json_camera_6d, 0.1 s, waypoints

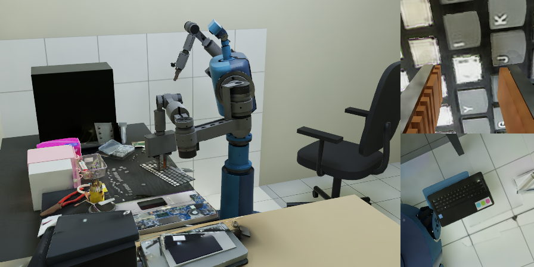R -139 -319 2507, -36 90 25, 5 -25 97, 68. L -168 143 1912, 1 94 34, 84 -19 50, 23. Base. Camera 819, 0 -94 -34
{"right": {"position": [-0.139, -0.319, 2.507], "rotation": [-0.930, -0.364, -0.047, 0.050, -0.253, 0.966], "gripper": 0.068}, "left": {"position": [-0.168, 0.143, 1.912], "rotation": [-0.537, -0.281, 0.795, 0.844, -0.186, 0.504], "gripper": 0.023}, "base": [0.000, 0.000, 0.000]}

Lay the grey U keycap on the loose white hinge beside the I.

{"right": {"position": [-0.139, -0.318, 2.507], "rotation": [-0.931, -0.363, -0.047, 0.050, -0.253, 0.966], "gripper": 0.068}, "left": {"position": [-0.176, 0.148, 1.897], "rotation": [-0.458, -0.296, 0.838, 0.889, -0.158, 0.430], "gripper": 0.021}, "base": [0.000, 0.000, 0.001]}
